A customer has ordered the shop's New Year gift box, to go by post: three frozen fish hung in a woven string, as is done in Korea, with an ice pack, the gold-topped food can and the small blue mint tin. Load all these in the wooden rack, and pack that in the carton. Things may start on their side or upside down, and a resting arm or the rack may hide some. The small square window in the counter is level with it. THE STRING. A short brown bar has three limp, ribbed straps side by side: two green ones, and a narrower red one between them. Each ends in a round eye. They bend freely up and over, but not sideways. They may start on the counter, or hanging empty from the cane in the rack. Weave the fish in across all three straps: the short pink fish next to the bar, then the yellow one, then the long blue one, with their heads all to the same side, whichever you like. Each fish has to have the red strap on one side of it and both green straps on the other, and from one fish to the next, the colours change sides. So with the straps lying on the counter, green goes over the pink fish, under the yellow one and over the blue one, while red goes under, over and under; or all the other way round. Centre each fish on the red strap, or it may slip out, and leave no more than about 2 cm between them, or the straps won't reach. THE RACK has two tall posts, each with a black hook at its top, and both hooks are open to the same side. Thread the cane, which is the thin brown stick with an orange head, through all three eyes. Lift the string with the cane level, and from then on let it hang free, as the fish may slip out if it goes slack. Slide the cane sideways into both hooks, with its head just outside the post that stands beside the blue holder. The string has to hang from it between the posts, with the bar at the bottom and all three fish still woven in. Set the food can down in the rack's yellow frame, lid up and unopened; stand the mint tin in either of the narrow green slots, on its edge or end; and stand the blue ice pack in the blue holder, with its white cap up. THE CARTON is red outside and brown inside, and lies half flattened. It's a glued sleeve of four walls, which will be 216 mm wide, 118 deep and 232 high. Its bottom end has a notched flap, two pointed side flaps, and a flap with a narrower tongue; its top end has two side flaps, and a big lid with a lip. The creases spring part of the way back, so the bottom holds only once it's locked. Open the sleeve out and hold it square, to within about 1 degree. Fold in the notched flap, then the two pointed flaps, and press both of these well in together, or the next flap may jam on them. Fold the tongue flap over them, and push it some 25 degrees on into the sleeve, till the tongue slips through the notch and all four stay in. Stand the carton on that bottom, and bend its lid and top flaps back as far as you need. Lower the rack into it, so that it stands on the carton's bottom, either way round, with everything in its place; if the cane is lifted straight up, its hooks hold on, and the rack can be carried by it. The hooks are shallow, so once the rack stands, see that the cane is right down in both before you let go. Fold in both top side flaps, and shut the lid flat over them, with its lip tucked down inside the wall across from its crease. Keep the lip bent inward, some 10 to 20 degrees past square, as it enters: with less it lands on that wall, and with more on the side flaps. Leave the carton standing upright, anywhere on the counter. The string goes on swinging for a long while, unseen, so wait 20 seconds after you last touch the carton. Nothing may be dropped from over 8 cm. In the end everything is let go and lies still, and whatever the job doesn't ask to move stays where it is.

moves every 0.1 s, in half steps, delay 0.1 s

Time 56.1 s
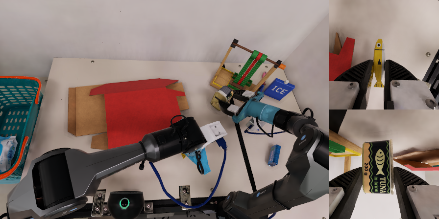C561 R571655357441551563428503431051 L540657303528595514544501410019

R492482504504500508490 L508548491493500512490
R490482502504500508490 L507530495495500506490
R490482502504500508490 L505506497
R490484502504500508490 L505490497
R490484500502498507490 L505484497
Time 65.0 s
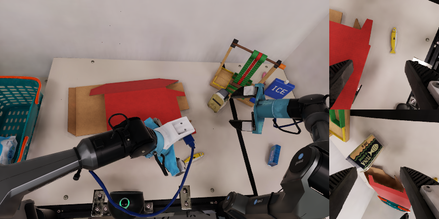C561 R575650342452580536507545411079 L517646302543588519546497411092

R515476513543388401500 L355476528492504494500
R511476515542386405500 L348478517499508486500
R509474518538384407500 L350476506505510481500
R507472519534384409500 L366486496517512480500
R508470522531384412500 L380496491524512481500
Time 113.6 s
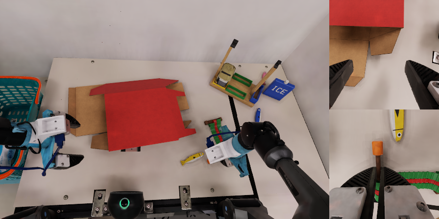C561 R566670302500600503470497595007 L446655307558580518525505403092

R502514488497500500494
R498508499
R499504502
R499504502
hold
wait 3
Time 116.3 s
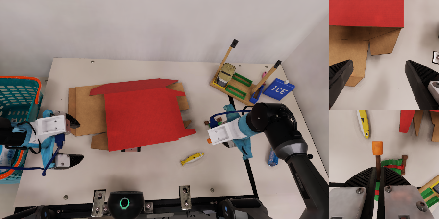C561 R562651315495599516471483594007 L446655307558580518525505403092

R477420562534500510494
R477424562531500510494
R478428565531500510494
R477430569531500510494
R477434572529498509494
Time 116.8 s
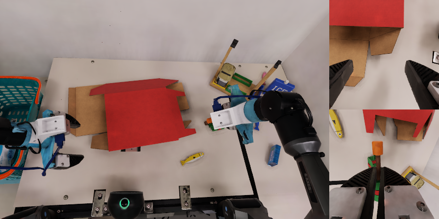C561 R558636328489592537472462588007 L446655307558580518525505403092

R475440571528498507494
R477444569528498507494
R479458560521500507494
R481466554515500504494
R479474553510500503494
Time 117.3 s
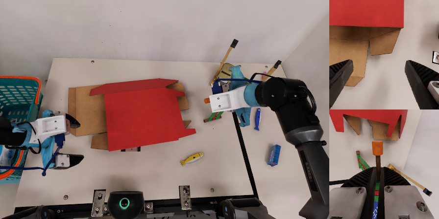C561 R555627341486586549473449582007 L446655307558580518525505403092

R481478554507500504494
R483482548509500502494
R487484541509502502494
R491484526509502502494
R496484517507502501494
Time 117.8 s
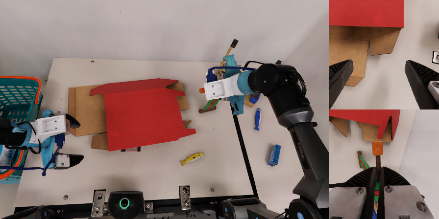C561 R551626349484585549473448581007 L446655307558580518525505403092

R500484513507500501494
R500484510507500501494
R501484508507500501494
R499486507507500501494
R499486507507500501494
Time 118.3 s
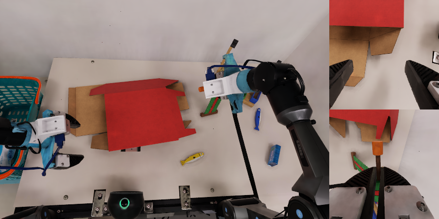C561 R551626349484585550474448581007 L446655307558580518525505403092

R499484507507500501494
R499484507507500501494
R499486507507500501494
R499486507507500501494
R499484507507500501494
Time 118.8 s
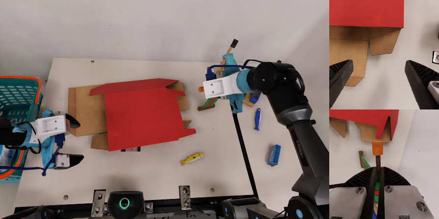C561 R551626349484585550474448581007 L446655307558580518525505403092

R499486507507500501494
R499486507507500501494
R499486507507500501494
R499484507507500501494
R499484507507500501494
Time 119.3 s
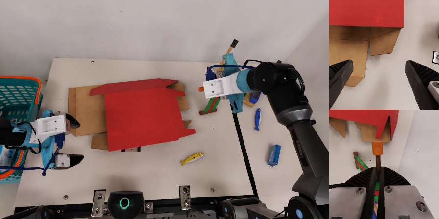C561 R551626350484585550474448581007 L446655307558580518525505403092

R499486507506500499494
R499486507506500499494
R499486507506500499494
R501488506
R501490506
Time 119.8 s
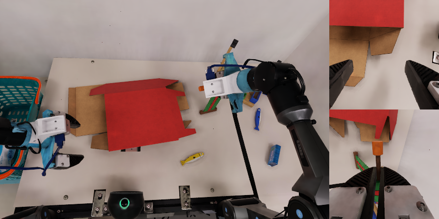C561 R551625350484585550474447581007 L446655307558580518525505403092

R501490506
R501490506
R501490506
R501490506
R501490506
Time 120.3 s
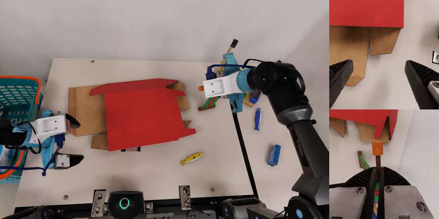C561 R551625350484585550474447581007 L446655307558580518525505403092

R500490503
R502494501
R500494500
R500494500
R500496500
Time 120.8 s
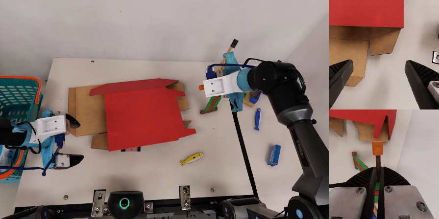C561 R551625350484584551474446580007 L446655307558580518525505403092

R500494500
R500494500
R500496500
R500496500
R500494500
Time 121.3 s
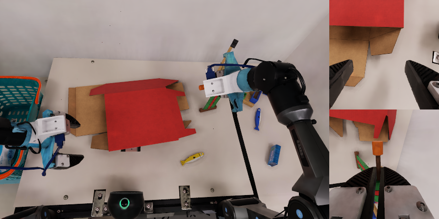C561 R551625350484584551474446580007 L446655307558580518525505403092

R500494500
R500496500
R500496500
R500496500
R500496500
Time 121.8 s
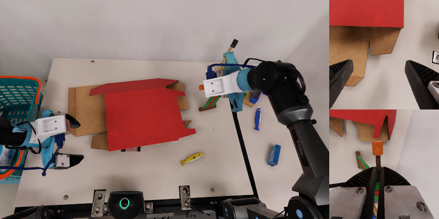C561 R551624350484584551474446580007 L446655307558580518525505403092

R500496500
R500496500
R500496500
hold
hold
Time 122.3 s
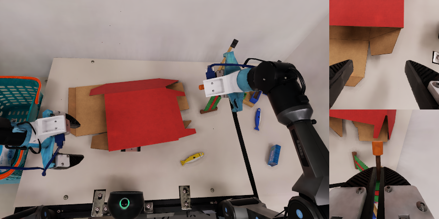C561 R551624351484584551474446580007 L446655307558580518525505403092

hold
hold
hold
hold
hold
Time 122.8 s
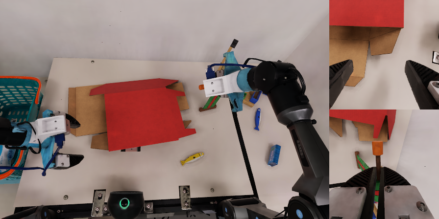C561 R551624351484584552474446580007 L446655307558580518525505403092

hold
hold
hold
hold
hold
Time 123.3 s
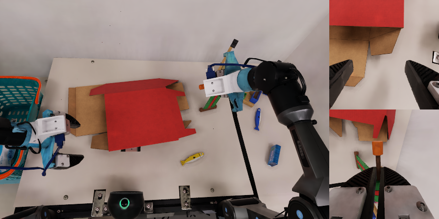C561 R551624351484584552474446580007 L446655307558580518525505403092

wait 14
R503508490496500499494
R507514479491500498494
R510522469490500497494
R512530461485500496494
R515536453485500496494
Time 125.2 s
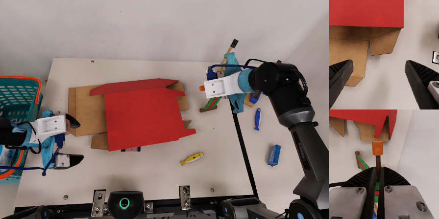C561 R551624349485585551473447580007 L446655307558580518525505403092

R516538449484500497494
R517542444483500496494
R520546441481500495494
R522554435477500494494
R525558432475500492494
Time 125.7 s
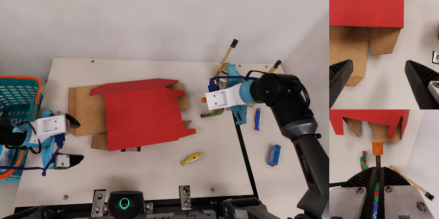C561 R553629340486588545473453584007 L446655307558580518525505403092

R525558432475498492494
R526558431475498492494
R525562429474498491494
R523564431474500491494
R525568432471500491494
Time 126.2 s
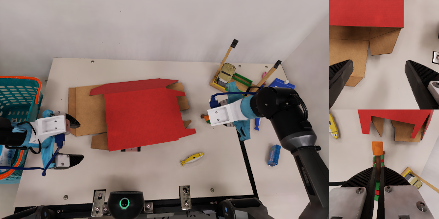C561 R558638328490594534471465589007 L446655307558580518525505403092

R524568434471500491494
R522570433471500491494
R522570433471500491494
R522570435474500494494
R518566440477500494494
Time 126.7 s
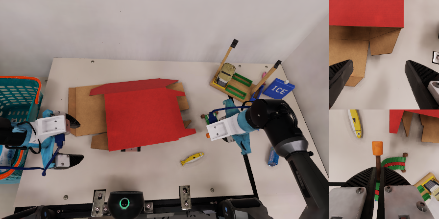C561 R561650318495598519469480593007 L446655307558580518525505403092

R517566444478500495494
R518564447478500495494
R516564449478500495494
R516564449478500495494
R514560452483500496494
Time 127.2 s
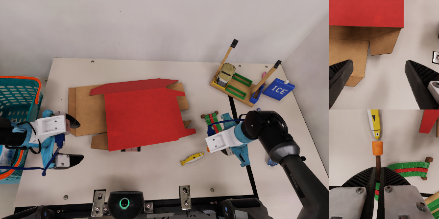C561 R564660310499600510470490595007 L446655307558580518525505403092

R513552456486500499494
R513548456488500498494
R511546455488500498494
R510540456488498498494
R509534458490498500494
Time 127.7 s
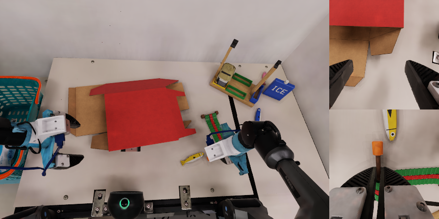C561 R566668304500600506470494595007 L446655307558580518525505403092

R506524468490498500494
R504520477487500500494
R502514481489500501494
R501514480489500501494
R502512481490500500494
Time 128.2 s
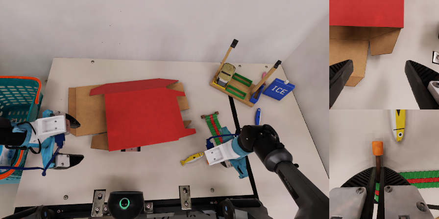C561 R566671302500600505470495595007 L446655307558580518525505403092

R502512481490500500494
R501512480490500500494
R501512480490498500494
R501512480490498500494
R502512481490500500494
R502512481490500500494
R502512481490500500494
R501512480490498500494
R502512481490498500494
R502512481490500500494
R500512484490500500494
R499514489490500500494
R499514489490500500494
R500512487492500501494
R501510486492500501494
R501510486492498501494
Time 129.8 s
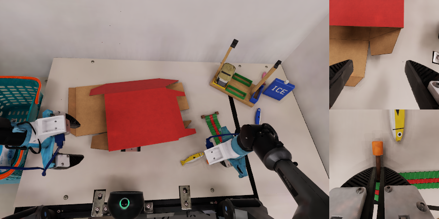C561 R566671303500600504470496595007 L446655307558580518525505403092

R500510484492498501494
R500510484492498501494
R500510484492500501494
R500510484492500501494
R500510484492500501494
R500510484492500501494
R500510484490500500494
R500510487492500501494
R500506490
R499504492
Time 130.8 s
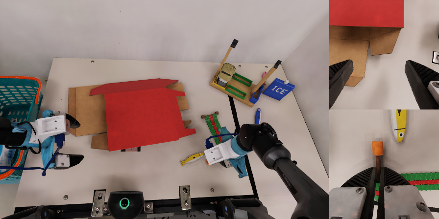C561 R566672302500600503470497595007 L446655307558580518525505403092

R501504493
R501504493
R500504490
R499504492
R499504492
R499504492
R499504492
R499504492
R501504493
R501504493
R501502493
R499502494
R499502494
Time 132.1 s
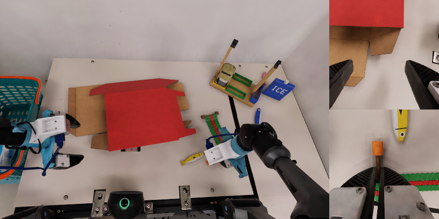C561 R567672302500600502469498595007 L446655307558580518525505403092

R499502494
R499502494
R499502494
R499502494
R499502494
R499502494
R499502494
R498502496
R500500497
R501500496
R500500497
R500502497
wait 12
R493500502
R487500503
R477498499
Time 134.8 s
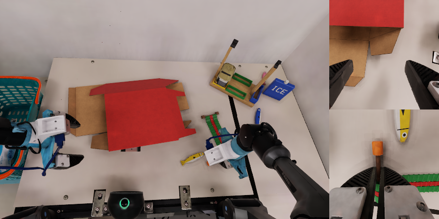C561 R566672301500600501469499595007 L446655307558580518525505403092

R470498499
R461498494
R455498489
R449496486
R447496485
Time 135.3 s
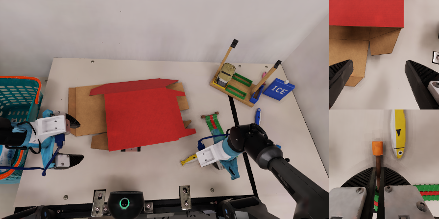C561 R559673300500600500469500595007 L446655307558580518525505403092

R449496486
R449496486
R449496486
R451496488
R449496489
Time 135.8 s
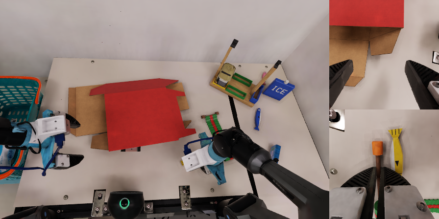C561 R548673296500600500469500595007 L446655307558580518525505403092

R447494492
R445494494
R444492495
R452492499
R457492501
